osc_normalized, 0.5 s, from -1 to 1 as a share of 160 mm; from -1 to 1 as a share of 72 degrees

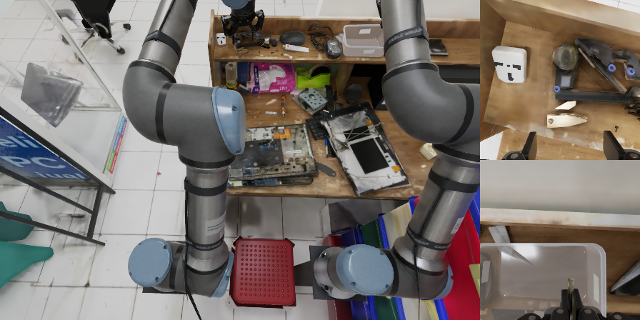R 773 -429 335, 11 0 -99, 4 -100 0, 7. L 741 57 288, 8 2 -100, 25 -97 0, 66. Camera -44 33 908, 44 2 -90, 3 -100 -1

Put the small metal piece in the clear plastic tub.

[0.020, 0.050, -0.428, 0.002, 0.000, -0.002, 0.99, 0.011, 0.000, -0.250, 0.000, 0.001, 0.015, -0.50]
